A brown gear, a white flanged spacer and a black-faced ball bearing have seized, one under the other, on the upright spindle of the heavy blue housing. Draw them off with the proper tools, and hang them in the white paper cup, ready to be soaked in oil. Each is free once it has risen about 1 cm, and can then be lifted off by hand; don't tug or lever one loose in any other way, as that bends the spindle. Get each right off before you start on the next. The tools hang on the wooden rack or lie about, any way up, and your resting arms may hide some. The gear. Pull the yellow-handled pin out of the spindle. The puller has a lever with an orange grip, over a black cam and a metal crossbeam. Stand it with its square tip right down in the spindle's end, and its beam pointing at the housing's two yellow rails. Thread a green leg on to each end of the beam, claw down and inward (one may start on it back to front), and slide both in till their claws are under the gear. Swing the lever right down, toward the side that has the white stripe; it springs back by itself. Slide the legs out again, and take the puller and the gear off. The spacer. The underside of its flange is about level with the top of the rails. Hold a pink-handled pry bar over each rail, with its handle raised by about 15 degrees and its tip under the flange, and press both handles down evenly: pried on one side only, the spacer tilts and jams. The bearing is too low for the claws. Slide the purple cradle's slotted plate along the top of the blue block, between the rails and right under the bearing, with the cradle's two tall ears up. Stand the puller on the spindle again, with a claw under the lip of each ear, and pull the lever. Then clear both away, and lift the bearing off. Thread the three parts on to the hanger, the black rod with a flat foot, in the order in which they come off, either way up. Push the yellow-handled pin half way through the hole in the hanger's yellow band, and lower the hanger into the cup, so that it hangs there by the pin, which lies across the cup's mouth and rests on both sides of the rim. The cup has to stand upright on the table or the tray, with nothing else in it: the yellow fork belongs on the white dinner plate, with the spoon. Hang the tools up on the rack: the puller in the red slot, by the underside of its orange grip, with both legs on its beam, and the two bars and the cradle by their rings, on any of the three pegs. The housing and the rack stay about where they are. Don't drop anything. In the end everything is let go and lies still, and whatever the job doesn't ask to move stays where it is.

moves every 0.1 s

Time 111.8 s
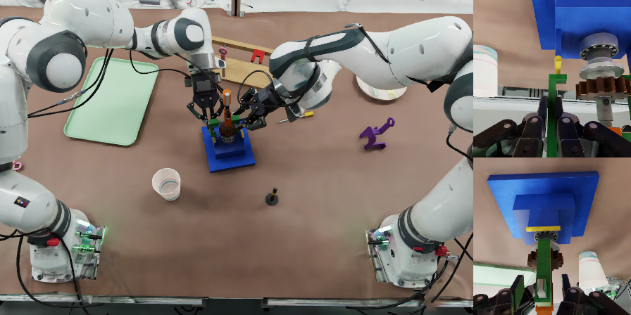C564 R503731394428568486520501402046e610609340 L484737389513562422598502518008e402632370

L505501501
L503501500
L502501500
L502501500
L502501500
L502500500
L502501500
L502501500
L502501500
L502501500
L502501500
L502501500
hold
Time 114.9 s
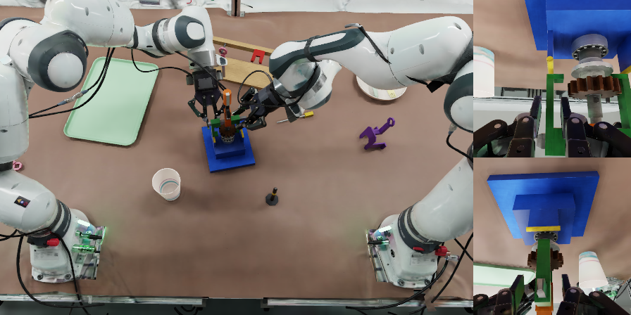C564 R503731394428568486520501402046e610609340 L485736392515562423598500519021e402633371

L488473532502506498500
L480465542505514493500
L475460551509522488500
L471459553514529484500
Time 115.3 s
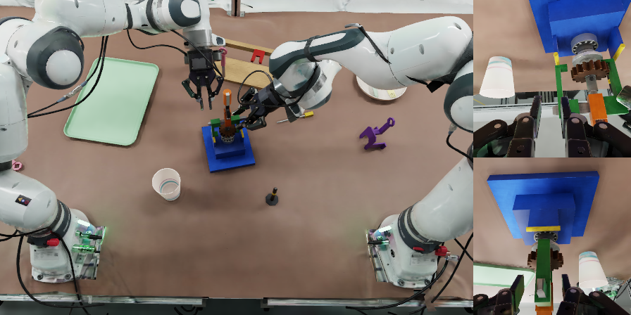C564 R503731394428568486520501402046e610609340 L479725405510568427599491504021e400633372

L471458552518534481500
L477467530522535479530
L482474508525535478530
L486483483529533478529
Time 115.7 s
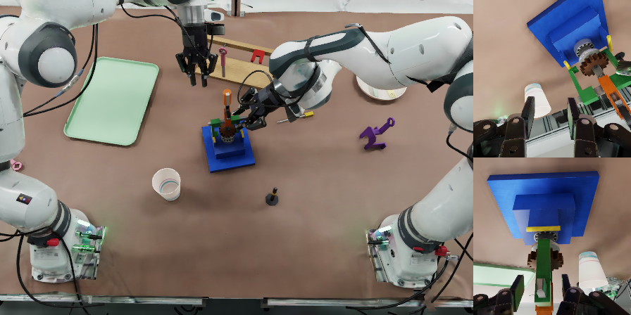C564 R503731394428568486520501402046e610609340 L475717418505581442590470467041e397628369

L485489464533532478516
L479494451535531478500
L471496446536530479500
L467498445536528478500
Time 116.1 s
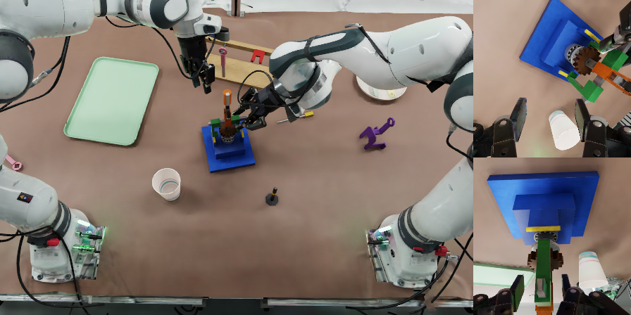C564 R503731394428568486520501402046e610609340 L478715410515594469563467429051e390611348

L467499447535526477500
L473500450535525477500
L481500452536524477500
L502501456533519479500
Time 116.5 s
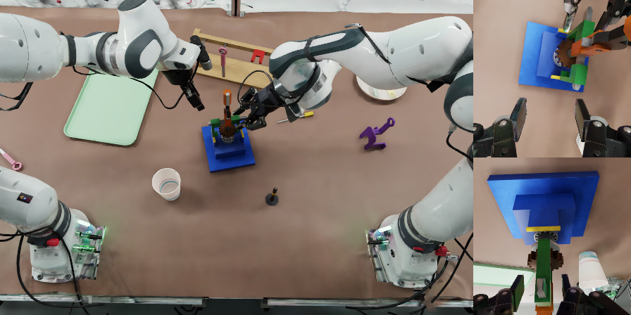C564 R503731394428568486520501402046e610609340 L476715397536593495532483407051e382602322

L520503459530515481500
L520514471520508487500
L513525483511504493500
L507531496505500497500
